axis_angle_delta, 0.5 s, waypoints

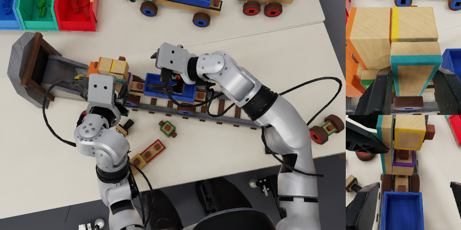R 395 62 187, 30 80 -52, 95 -31 8, 64. L 386 147 170, 80 -31 -52, -36 -93 2, 31. Camera 138 62 822, 23 -4 -97, -17 -98 0

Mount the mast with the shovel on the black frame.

right position: 0.0 0.0 0.0; rotation: 0.04 0.07 -1.00 0.7; gripper: 6.4
left position: -0.2 -0.6 -0.4; rotation: 0.41 -0.10 0.91 1.0; gripper: 0.0
